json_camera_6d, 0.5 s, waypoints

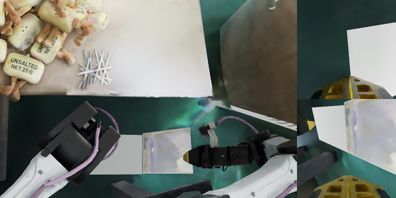R 118 180 972, -86 13 49, 51 20 84, 0. L -196 165 998, 7 20 98, 100 4 -8, 0. Camera 710, 26 -16 -95
{"right": {"position": [0.118, 0.180, 0.972], "rotation": [-0.006, -0.971, 0.238, 0.507, 0.203, 0.838], "gripper": 0.000}, "left": {"position": [-0.196, 0.165, 0.998], "rotation": [0.058, -0.979, 0.196, 0.996, 0.042, -0.082], "gripper": 0.000}}

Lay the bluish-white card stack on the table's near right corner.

{"right": {"position": [0.132, 0.174, 1.011], "rotation": [-0.107, -0.964, 0.242, 0.742, 0.084, 0.665], "gripper": 0.077}, "left": {"position": [-0.198, 0.168, 1.001], "rotation": [0.073, -0.980, 0.187, 0.995, 0.058, -0.086], "gripper": 0.000}}
